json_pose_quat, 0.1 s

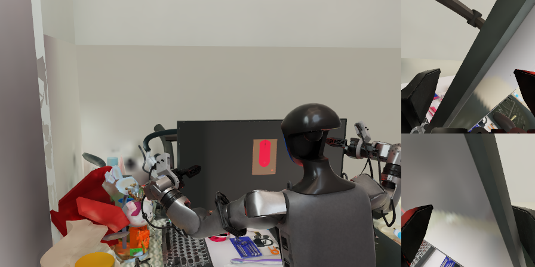R 312 -253 347, 86 51 1, 47 -78 -42, 82. L 367 232 269, 65 -76 8, -70 -55 46, 82. Camera -681 459 602, 95 -24 -19, -24 -97 0
{"right": {"position": [0.312, -0.253, 0.347], "rotation": [0.331, -0.703, -0.038, -0.628], "gripper": 0.082}, "left": {"position": [0.367, 0.232, 0.269], "rotation": [0.459, 0.667, -0.129, 0.572], "gripper": 0.082}}

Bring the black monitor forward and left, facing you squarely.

{"right": {"position": [0.318, -0.246, 0.353], "rotation": [0.351, -0.719, -0.032, -0.600]}, "left": {"position": [0.367, 0.234, 0.267], "rotation": [0.460, 0.697, -0.104, 0.540]}}
